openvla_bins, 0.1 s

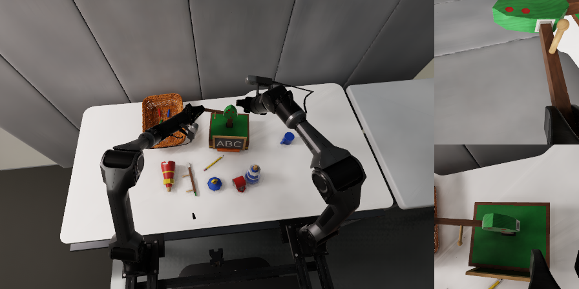R 125 -137 881, -16 -6 98, 98 10 17, 31. L -63 -143 979, 76 -49 43, -20 46 87, 9. Camera 982, -1 -47 -88

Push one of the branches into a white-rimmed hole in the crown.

128 128 128 128 128 128 82 128 128 128 128 128 128 0
